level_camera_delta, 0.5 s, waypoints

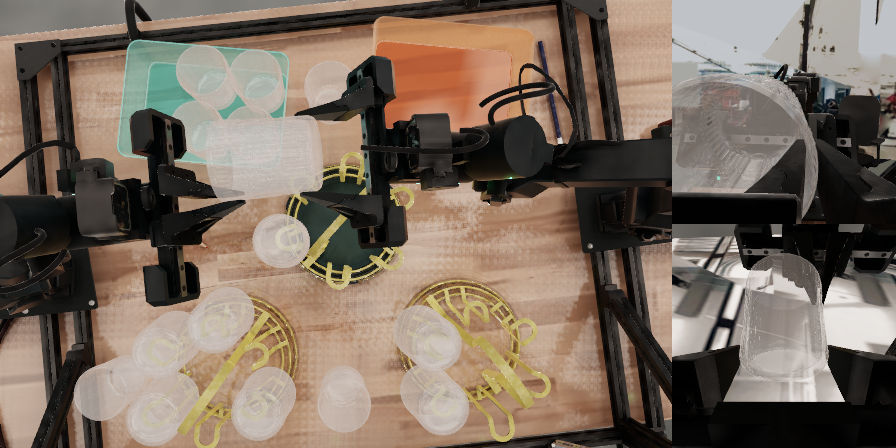R -22 448 85, -90 -42 -6, 7 -1 -100, 71. L -95 452 44, 96 -26 11, 11 -1 -99, 4. Camera 799, 1 100 4, 100 -1 0

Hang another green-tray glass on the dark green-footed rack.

R507501500500500500486 L479504500501500500526
